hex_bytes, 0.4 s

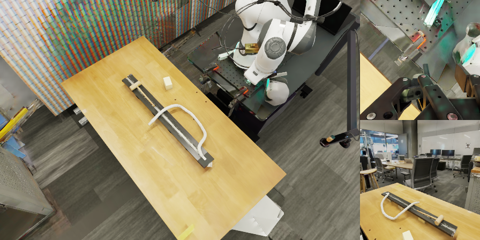R 360 950 707, 13 93 34, 99 -11 -8, 41. Camera 1218, 0 89 46, 100 0 0

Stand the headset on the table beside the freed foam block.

8349128647EF8297967F0
